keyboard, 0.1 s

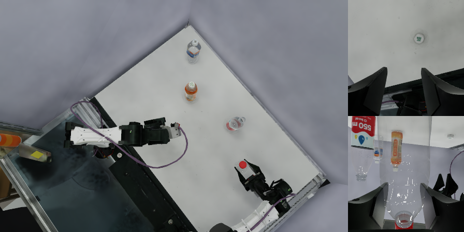R 313 1057 -44, -40 66 64, -79 11 -60, 51. L -83 1033 123, 38 88 30, 22 23 -95, 55. Camera 1247, 0 98 18, 100 0 0

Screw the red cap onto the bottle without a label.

R> d7 f8 s4 i1 e1 j1 x41 L> a4 f16 w2 k4 q7 j1 x1
